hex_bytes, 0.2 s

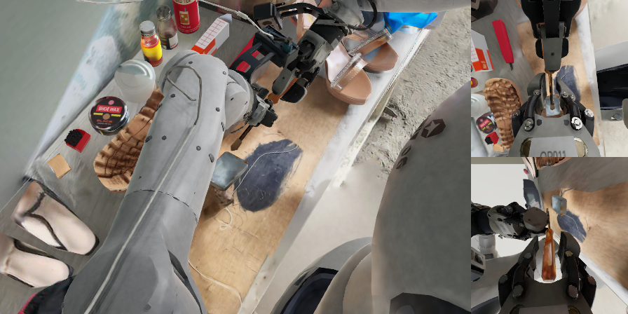R 79 753 506, -60 43 -67, 29 90 31, 37. L 51 762 481, 40 82 42, 73 0 -68, 18. Camera 869, 0 89 45, 100 0 0

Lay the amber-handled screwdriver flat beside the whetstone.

8028067E9800800800B2F800800800800800800FFF
